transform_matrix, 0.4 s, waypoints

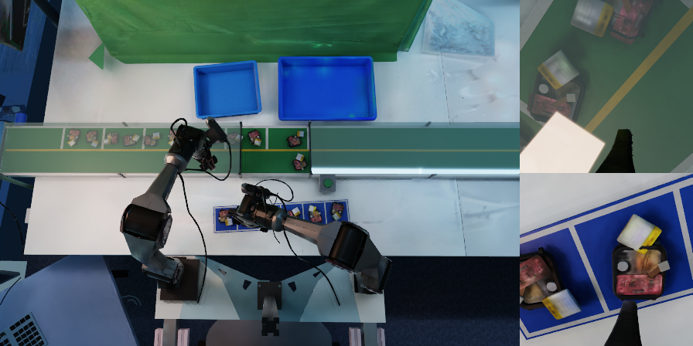R 149 51 65, -2 1 -100, -25 -97 0, 57. L 349 213 90, 7 2 -100, -78 -62 -7, 60. Camera 13 2 1231, 24 3 -97, 2 -100 -2
right matrix: 0.969 -0.247 -0.016 0.149 -0.247 -0.969 0.009 0.051 -0.018 -0.005 -1.000 0.065; gripper: 0.057
left matrix: 0.620 -0.781 0.075 0.349 -0.784 -0.621 0.020 0.213 0.031 -0.071 -0.997 0.090; gripper: 0.060

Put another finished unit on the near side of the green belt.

right matrix: 0.971 -0.238 -0.007 0.142 -0.238 -0.971 -0.015 0.071 -0.003 0.017 -1.000 0.060
left matrix: 0.450 -0.891 0.062 0.379 -0.893 -0.451 0.006 0.224 0.023 -0.058 -0.998 0.094; gripper: 0.061
